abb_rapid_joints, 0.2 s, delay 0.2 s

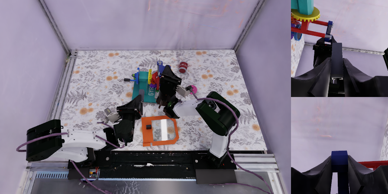R joints 45 105 48 59 69 88, 410 -87 226, 92 -38 2, 3 2 -100, 24. L joints -78 71 22 45 -70 -105, 231 60 238, 100 -6 0, 1 20 98, 18. Camera -194 15 965, 51 2 -86, 1 -100 -1
T_ROB_R: MoveAbsJ [45.3,105.2,48.2,59.1,68.8,88.2], vmax, fine, tool0;
T_ROB_R: g_MoveTo 24.4;
T_ROB_L: MoveAbsJ [-78.4,71.4,21.5,44.5,-70.1,-104.8], vmax, fine, tool0;
T_ROB_L: g_MoveTo 18.0;

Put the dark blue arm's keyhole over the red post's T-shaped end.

T_ROB_R: MoveAbsJ [38.8,96.3,42.4,50.0,44.8,91.5], vmax, fine, tool0;
T_ROB_R: g_MoveTo 0.0;
T_ROB_L: g_MoveTo 0.0;
